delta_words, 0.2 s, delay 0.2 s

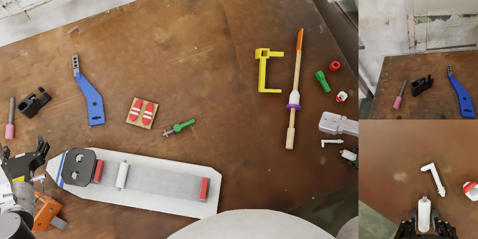R 455 961 181, 0 100 0, 42 0 91, 28. L -346 825 177, -26 58 77, 95 1 31, 69. Camera 979, 0 96 28, 100 0 0

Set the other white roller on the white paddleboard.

R left 1 tipaway 0 close 28
